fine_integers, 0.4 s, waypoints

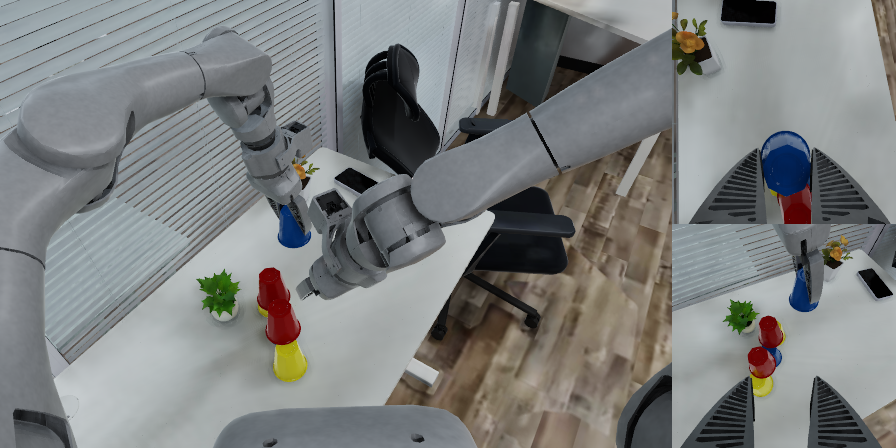R 429 23 275, 44 26 -86, 50 -87 0, 71. L 637 85 220, 17 -14 -98, -65 -76 0, 59. Camera -56 3 899, 71 -1 -71, -2 -100 -2
42870,2323,27473,-28063,-7505,-7626,7128,63709,8464,21990,28583,-10531,3183,5923

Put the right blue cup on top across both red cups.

42832,2277,27464,-28064,-7506,-7624,7150,56479,10468,21959,28594,-10543,3223,5644
